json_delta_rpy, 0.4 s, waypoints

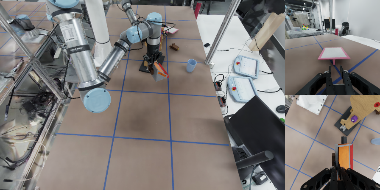R 439 -395 316, 2 -1 -100, 89 45 1, 7. L 579 404 47, 45 76 -46, 86 -51 0, 34. Camera 414 -1141 1008, -3 58 -82, 100 6 0

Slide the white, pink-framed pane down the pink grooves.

{"right": {"position": {"x": -52.3, "y": -51.6, "z": 0.6}, "rotation": {"roll": -0.7, "pitch": 4.0, "yaw": -5.2}, "grip": 0.00}, "left": {"position": {"x": 0.5, "y": 0.5, "z": 0.3}, "rotation": {"roll": 0.1, "pitch": -0.1, "yaw": 0.1}}}
